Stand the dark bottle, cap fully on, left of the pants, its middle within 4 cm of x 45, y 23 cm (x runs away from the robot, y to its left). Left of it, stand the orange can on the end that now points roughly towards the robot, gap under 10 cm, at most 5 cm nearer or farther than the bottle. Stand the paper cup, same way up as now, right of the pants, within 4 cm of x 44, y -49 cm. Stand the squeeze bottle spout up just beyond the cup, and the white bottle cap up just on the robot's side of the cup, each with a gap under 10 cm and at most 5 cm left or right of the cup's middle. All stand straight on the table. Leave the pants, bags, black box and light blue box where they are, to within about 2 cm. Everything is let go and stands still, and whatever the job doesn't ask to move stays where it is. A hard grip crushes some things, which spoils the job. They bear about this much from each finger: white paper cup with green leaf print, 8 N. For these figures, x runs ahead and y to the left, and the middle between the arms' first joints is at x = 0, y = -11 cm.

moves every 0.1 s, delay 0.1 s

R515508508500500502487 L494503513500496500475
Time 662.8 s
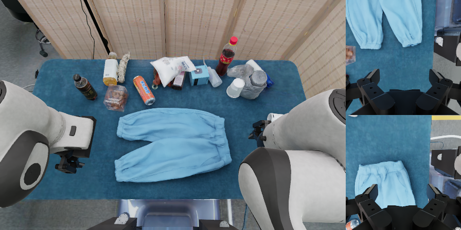C568 R560638275501600502495502400085e556555156 L435640279499600500497500400085e431554161

R531517516500500504487 L488506526500492500475
R551528526500500508488 L480510543500485500477
R565538533499500510500 L474516556498480500492
R573544537498501511500 L471520566497476500500
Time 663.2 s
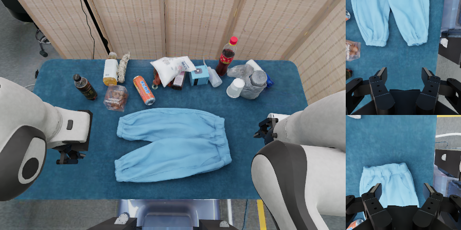C568 R567641279496600505495505400072e557554160 L433640284500600503505503400060e431553165

R573546541497501512500 L470524571496474500500
R571545544497500512500 L470525574496474500500
R569543546497500512500 L470524574496474500500
R569543547498500512500 L470523573496474500500
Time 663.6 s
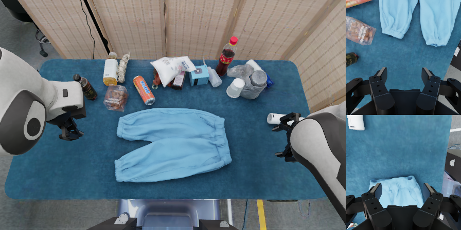C568 R589652288484599505493504400072e562549179 L424644302499600503529503404060e432548185

R570543547498500512500 L470522572497473499500
R571543547499500512500 L469521572497473499500
R572543546498500512500 L469521571498473499500
R572543545498499512500 L470521572498473499500
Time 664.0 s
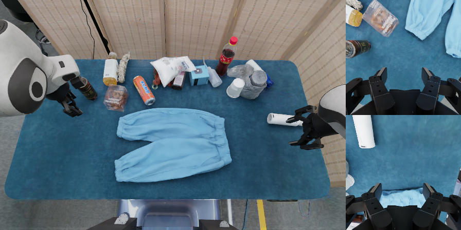C568 R609663300472596506490504401072e568550207 L416649321499600501553501415060e430548207

R572544545498499512500 L471521572498473499500
R572544545498499513500 L472522572498473499500
R572544545499499513500 L473522571498473499500
R570543546500499514500 L475521567498475498500
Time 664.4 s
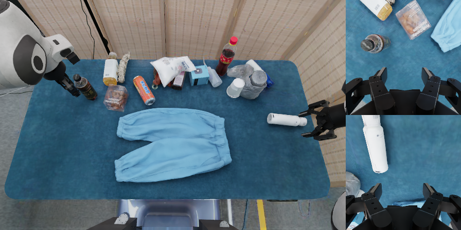C568 R629674310461592506489501401072e577561233 L407653340498600502574502432060e427553226

R568543546501498513500 L476520563498476498500
R559538542501498512500 L480518555498481497500
R552534538501498510500 L483516549498484497500
R533523528501498507500 L490512534498490497500
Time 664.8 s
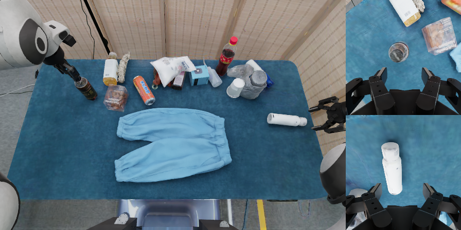C568 R649685320451587506488499401072e593581248 L399657356498600502586503449060e424562241

R518513520501498504500 L495508521498493497500
R506504514501499503500 L500505511498496497500
R498497510 L502503505498497497500
R496495507 L502503502498497497500
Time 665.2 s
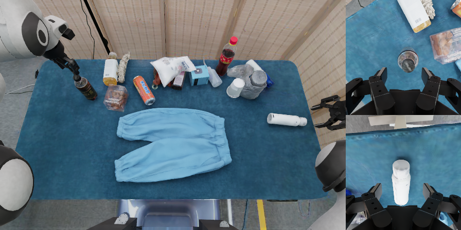C568 R656691325449586505490499400072e601594252 L397659363498600502589503454060e423567248

R497496505 L502504501498497497500
R498499503 L501505502498498498500
L500505503
R501503500 L500504503
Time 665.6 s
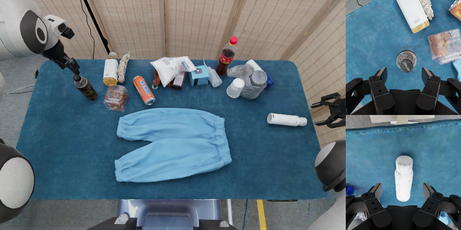C568 R655689326447585505490500401072e601594252 L397659363500600500590500456060e423567249

R501503500 L500502502
R501503500
L500498499
L500497498
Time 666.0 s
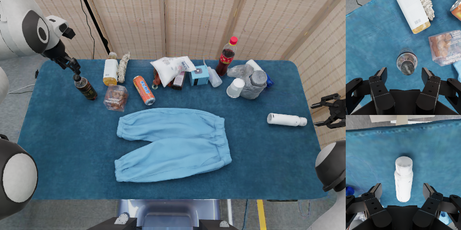C568 R655690326447584506489500401072e602595252 L397661364500600499590500456060e423569250

L500498498
L500498498
L500499498
L501499498
L501499498
L501499498
L501499498
L501499498
L501499498
L501499498
L501499498
L501499498
R491509499 L502509494
R482518498 L504519491
R474530498 L504527491
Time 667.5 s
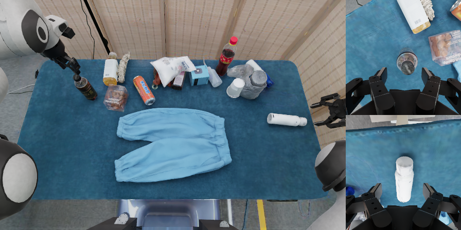C568 R655690326446584506489500401072e602595252 L397661363500600499590499456060e423569250

R468539499 L504532494
R468540500 L503529498
R470537500 L503526501
R477529499 L503518504
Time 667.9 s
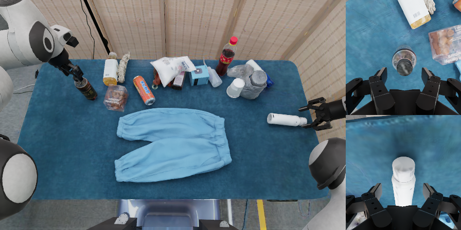C568 R647701327446584504488498401072e599596254 L398668360500600497590499456060e423569250

R483523499502499498500 L502512506
R491514499503499498500 L502509508
R496507499503499498500 L502507508
R498503499503498499500 L502507507
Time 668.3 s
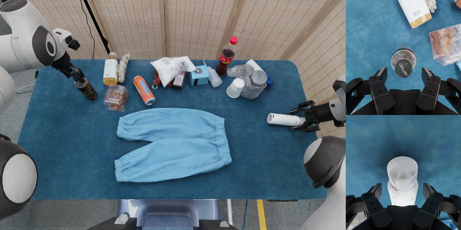C568 R642708327446584504488497401072e597596255 L398670360500600498590499456060e423569250

R499501499503498499500 L501506505
R499501499503498499500 L501505504
R499501499503498499500 L500503502
hold
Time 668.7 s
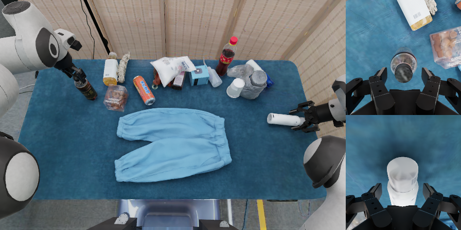C568 R642708327446584505488498401072e597596255 L398672361500600499590500456060e423569251

R498500499 L499498501
R498498499 L499497501
R498497500 L499497501
R498497500 L499497501
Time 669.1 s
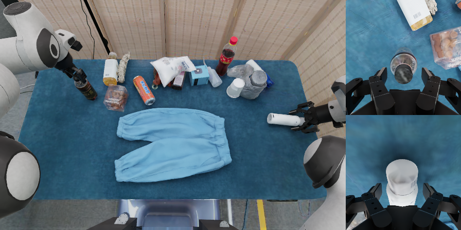C568 R642709327447584506489500401072e597595255 L398673361500600499590500456060e423569251

R499498500 L499498501
hold
hold
hold
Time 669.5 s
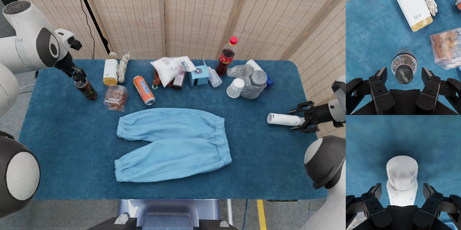C568 R641708327447584506489500401072e596594255 L398672362500600500590500456060e423569251

hold
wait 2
R501501501500500500460 L500500499500500500460
R501500500500500500460 L500499499500500500460
R501501500500500500460 L500500499500500500460
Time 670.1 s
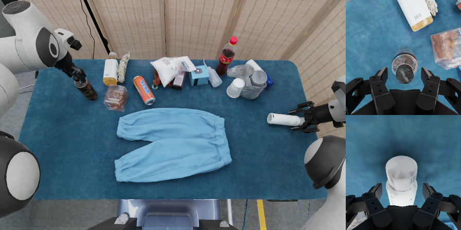C568 R641708326447584506489500401063e596594255 L398672362500600500590500456051e423569251

R501501500500500500460 L500500499500500500460
R500501500500500500460 L500500499500500500471
R500501500500500500460 L500500499500500500472
R500501500500500500460 L500500499500500500472
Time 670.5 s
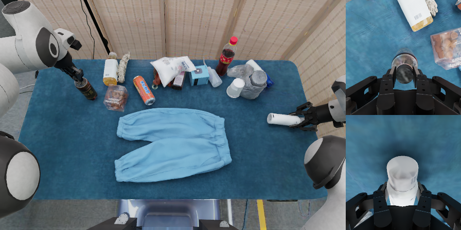C568 R641708327447585506489500401046e596594255 L398672362500600500590500456029e423569251

hold
R496487496 L501491496
R492473491 L502483494
R483459482498501494490 L503472487
R475447473497501489490 L505460481
R467444465495502478490 L508455471
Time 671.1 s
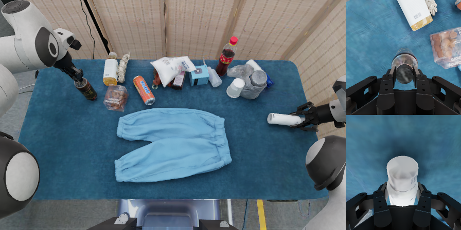C568 R641705325449586507489501401046e593589253 L398671361500600499590500456029e423569250

R460445459492503471490 L510454462
R455452456491504467490 L514461449
R453459455492504466490 L516469439
R455466455493504465490 L518478431
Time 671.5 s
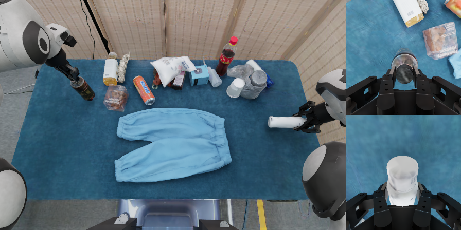C568 R634692318477597501486497401046e577570245 L400661354501600500590499456029e424562242

R459470455493504465490 L518484428
R462472457494504465490 L517490428
R464473461496504466490 L516494429503500503490
R466474464497504466490 L515499433503500503490
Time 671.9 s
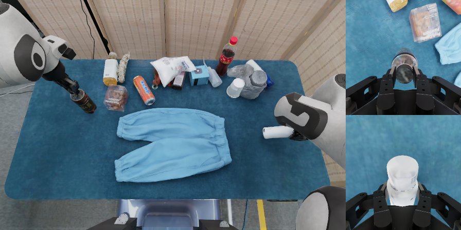C568 R623685305516598490482493402046e563556230 L406658337503600497590496457029e426554228

R468474466497504465490 L514502436503501504490
R469475466497504465490 L512504443503501504490
R471474467497504464490 L510506450503501504490
R472475467497504463490 L507507461504501505490
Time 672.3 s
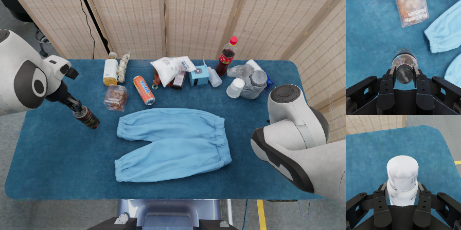C568 R612681294549585483477493403046e560551218 L410661320504600497590495457029e428549215

R472476468497504462490 L504508469504501505490
R471482468498503467490 L503508477504502505490
R471489469499502472490 L502508482503502505490
R480498477501500481490 L501507487503502505490
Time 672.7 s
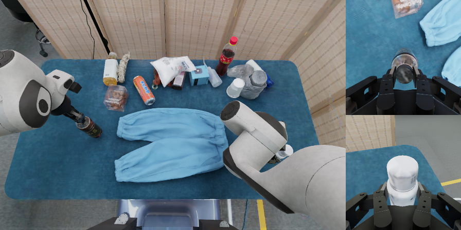C568 R600678281573564475472495404046e556550216 L412666312505600497590495458029e429548209

R489505485502500486490 L500506490503502505490
R498510494502500491490 L499505493503502505490
R504511500502501492490 L499505494503502505490
R505512506503500494490 L499504496503502505490
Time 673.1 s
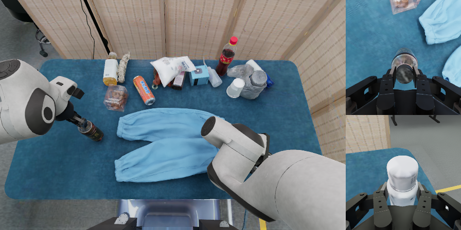C568 R594682273578557474472496404046e552551217 L413670309505600497590495458029e429548209

R504512508503500494490 L499504497503502505490
R504510509503500495490 L498504498503502505490
R504507509503500495490 L498504499503502505490
R504504510504501496490 L498503499502502505490
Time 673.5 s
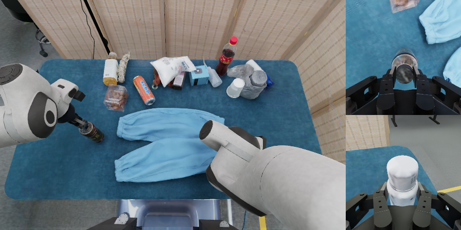C568 R594686273579555475472496404046e549552221 L413672309504600498591495458029e429548209

R504504509504501496490 L498503498502502505490
R504504509504501496490 L498503498502502505490
R504504509504501496490 L498503498502502505490
R504504509504501496490 L498503498502502505490
R504504509504501496490 L498503498502502505490
R504504509504501496490 L499503498502502504490
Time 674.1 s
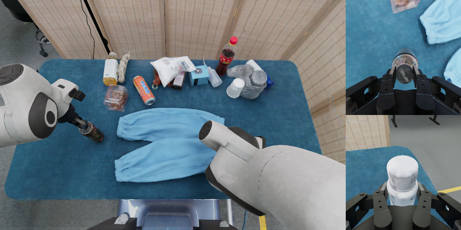C568 R594686273579555475472496404046e548553221 L413672309503600499591496458029e429548209

R504504509504501496490 L498503498502502504490
R504504509504501496490 L498503497502502503490
R504504509504501496490 L498503497502502503490
R502502505504501496531 L499501499502502503540
R499500500504501496531 L500500500502502503540
